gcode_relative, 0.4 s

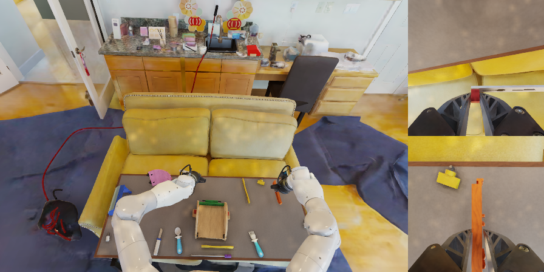R 578 -397 281, 25 9 -96, 9 -99 -7, 12. L 658 93 301, 69 -21 -69, 27 96 -2, 9. Camera -59 54 1451, 67 1 -74, 5 -100 3

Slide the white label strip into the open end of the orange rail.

T1 G91 G1 X-0.8 Y44.4 Z11.3 A6.2 B-0.5 C0.8 S0.0
T2 G91 G1 X-13.6 Y-4.3 Z44.4 A-2.3 B-2.1 C-7.1 S0.0
